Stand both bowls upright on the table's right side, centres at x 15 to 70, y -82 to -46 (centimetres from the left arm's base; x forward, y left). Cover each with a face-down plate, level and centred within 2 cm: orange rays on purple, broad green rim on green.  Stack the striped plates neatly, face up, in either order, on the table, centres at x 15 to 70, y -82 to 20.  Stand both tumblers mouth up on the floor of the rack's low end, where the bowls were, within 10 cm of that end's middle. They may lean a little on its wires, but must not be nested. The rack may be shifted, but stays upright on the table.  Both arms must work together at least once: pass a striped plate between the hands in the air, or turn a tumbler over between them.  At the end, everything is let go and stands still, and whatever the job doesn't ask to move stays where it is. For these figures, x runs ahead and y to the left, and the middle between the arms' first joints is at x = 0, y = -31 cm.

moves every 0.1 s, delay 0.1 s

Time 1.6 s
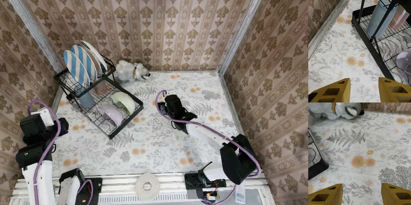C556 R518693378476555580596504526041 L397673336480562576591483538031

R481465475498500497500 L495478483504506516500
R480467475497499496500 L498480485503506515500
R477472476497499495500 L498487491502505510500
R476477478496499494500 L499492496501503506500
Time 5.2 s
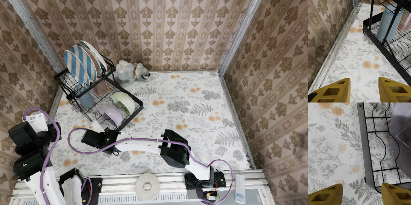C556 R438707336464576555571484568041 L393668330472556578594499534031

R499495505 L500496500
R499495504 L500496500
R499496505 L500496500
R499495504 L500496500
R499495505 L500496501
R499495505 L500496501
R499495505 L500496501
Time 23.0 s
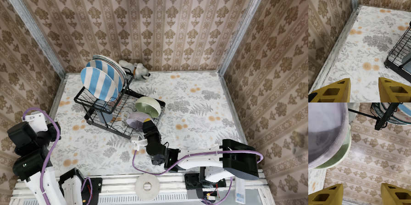C556 R498680343479508597471404501040 L393667330472555579594500534031

R498500500500499500500
R495501499500497501500
R491501498499494502500
R487502498498492503500
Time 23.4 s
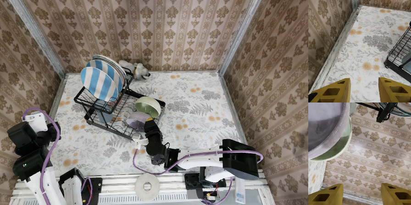C556 R501679344486507599469405502040 L393667330472555579594500534031

R485502498498491503500
R484503498498490503500
R484503498498490503500
R484503498498489503500
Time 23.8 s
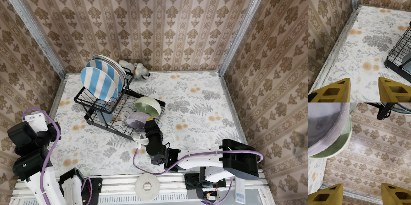C556 R502679344487506599469405502040 L393667330472555579594500534031

R483503498498489503500
R483503498498489503500
R483503498498489503500
R483503498498489504500
R483503498498490504500
R483503498498489504500
R483503498498489504500
R484504502497488504500
R484505507497487505500
R481511519495481507500
R477516528493475509500
R471520532491470510500
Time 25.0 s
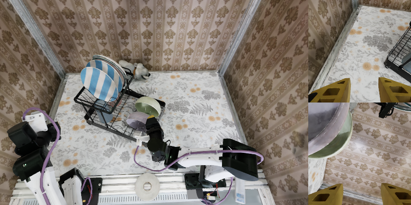C556 R504680349487507599470405503040 L393667330472555579594500534031

R465524529490467511500
R458520527490464512500
R455512526491463514500
R455505524493465515500
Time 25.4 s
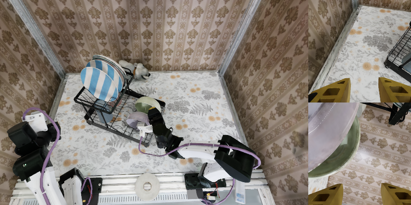C556 R503686363476514596472404507040 L393667330472555579594500534031

R454499522495467515500
R454498516496472514500
R461500516497478511500
R463506516496482508500
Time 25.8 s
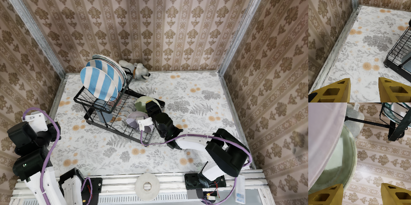C556 R496685372458514590479402506040 L393667330472555579594500534031

R468515516495485504500
R475520509494486501500
R479525509493488500500
R483526510492489499500
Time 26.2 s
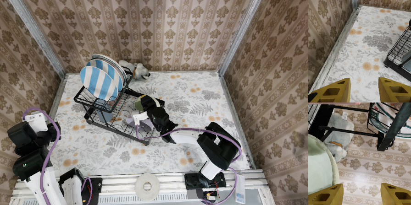C556 R490682377453509588485401501040 L393667330472555579594500534031

R483528512492490499500
R484529509492490499500
R491532504491492497500
R497534502490495495500
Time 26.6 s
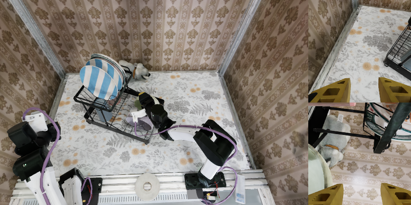C556 R487680381452506587486401500040 L393667330472555579594500534031

R500536502490496494500
R503536503490498493500
R506537503490500493500
R507537503490500492500
R507537503490500492500
R506537503490500493500
